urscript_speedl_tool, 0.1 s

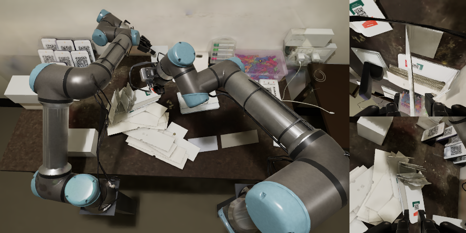R -104 730 534, -40 87 30, -22 -40 89, 17. L -131 886 879, 80 57 -20, -1 33 94, 41. Camera 1055, -1 89 46, 100 1 0

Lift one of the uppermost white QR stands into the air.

speedl(in_tool([-0.001, 0.004, 0.001, -0.01, 0.00, -0.68]), a=5) # right
rq_move(205) # right
speedl(in_tool([-0.009, -0.006, -0.044, 0.00, 0.00, 0.00]), a=5) # left
rq_move(137) # left
